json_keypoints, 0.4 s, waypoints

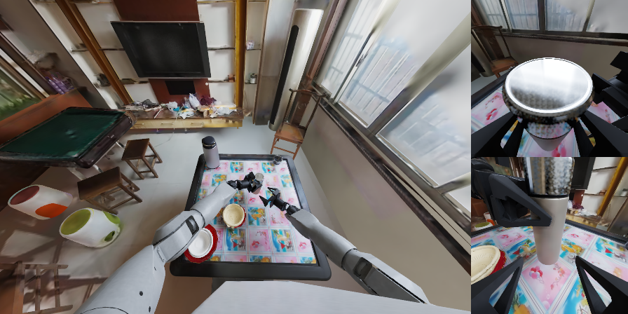R 577 -145 148, 73 66 -20, 67 -74 0, 88. L 632 -101 203, 33 -91 -27, -94 -34 1, 66. Base. Camera 156 60 1010, 66 0 -75, 0 -100 0
{"right": {"points": [489.2, -224.0, 171.6, 540.2, -105.0, 147.5, 612.8, -185.4, 147.8]}, "left": {"points": [592.1, 7.2, 234.8, 591.2, -116.3, 203.2, 672.3, -86.5, 202.5]}, "base": [0.0, 0.0, 0.000]}

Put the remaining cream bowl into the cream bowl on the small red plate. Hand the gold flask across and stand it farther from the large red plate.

{"right": {"points": [524.9, -187.4, 159.3, 576.2, -68.2, 135.7, 649.4, -150.3, 135.9]}, "left": {"points": [592.1, 7.3, 234.8, 594.3, -115.2, 203.2, 669.2, -87.7, 202.5]}, "base": [-0.1, 0.0, 0.000]}
